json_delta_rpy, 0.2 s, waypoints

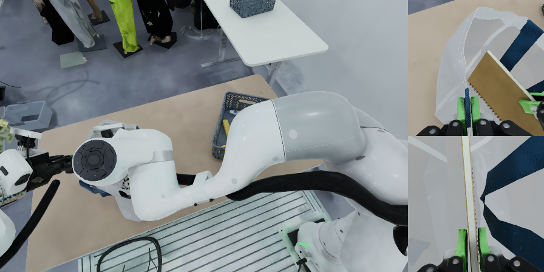R 448 192 176, 42 13 -90, 8 -99 -10, 10. L 501 302 233, 52 -50 -70, -54 -82 19, 6. Camera 133 20 774, 48 -17 -86, -35 -94 -1

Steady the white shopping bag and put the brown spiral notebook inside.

{"right": {"position": {"x": 3.4, "y": 5.0, "z": -14.2}, "rotation": {"roll": -0.9, "pitch": -0.1, "yaw": 0.0}, "grip": 0.00}, "left": {"position": {"x": -0.2, "y": 0.0, "z": 0.0}, "rotation": {"roll": 0.1, "pitch": 0.1, "yaw": 0.0}, "grip": 0.00}}
